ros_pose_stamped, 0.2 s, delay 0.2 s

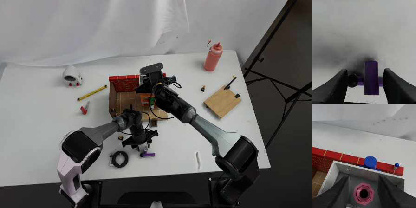R 428 3 261, 75 23 -63, 30 -95 1, 35. L 196 52 34, -32 -14 -94, 28 -96 5, 43. Camera -7 -10 940, 42 0 -91, -3 -100 -1
right_pose: {position: {x: 0.4277, y: 0.0028, z: 0.2614}, orientation: {x: -0.891, y: -0.139, z: -0.428, w: 0.060}}
right_gripper: {position: 0.0346}
left_pose: {position: {x: 0.1957, y: 0.0519, z: 0.0336}, orientation: {x: 0.974, y: 0.137, z: -0.172, w: 0.048}}
left_gripper: {position: 0.0426}

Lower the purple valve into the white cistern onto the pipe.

right_pose: {position: {x: 0.4277, y: 0.0027, z: 0.2612}, orientation: {x: -0.891, y: -0.139, z: -0.428, w: 0.060}}
right_gripper: {position: 0.0353}
left_pose: {position: {x: 0.1949, y: 0.0450, z: 0.0232}, orientation: {x: 0.975, y: 0.134, z: -0.167, w: 0.060}}
left_gripper: {position: 0.0421}
